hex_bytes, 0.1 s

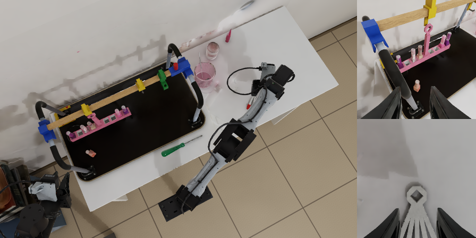R 350 1194 463, 4 90 43, 100 -1 -8, 41. L -366 952 71, 7 46 89, 100 0 -8, 33. Camera 1249, 0 97 26, 100 0 0

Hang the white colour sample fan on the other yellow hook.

7F98008398067F6804956800800800800800800A70
